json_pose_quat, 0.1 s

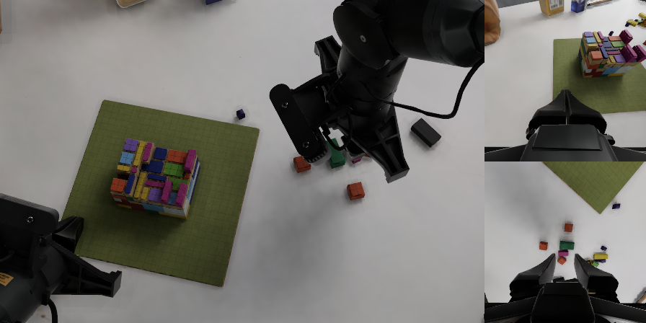R 278 -184 47, 1 -2 -100, 99 13 1, 34. L 271 132 13, 62 -40 -68, -54 -84 0, 0. Camera 8 -3 688, 39 -9 -92, -27 -96 -2
{"right": {"position": [0.278, -0.184, 0.047], "rotation": [0.012, 0.659, 0.752, -0.004], "gripper": 0.034}, "left": {"position": [0.271, 0.132, 0.013], "rotation": [0.113, 0.879, -0.257, 0.385], "gripper": 0.000}}

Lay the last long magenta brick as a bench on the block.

{"right": {"position": [0.275, -0.195, 0.043], "rotation": [0.029, 0.646, 0.763, -0.018], "gripper": 0.035}, "left": {"position": [0.268, 0.134, 0.009], "rotation": [0.109, 0.886, -0.257, 0.371]}}
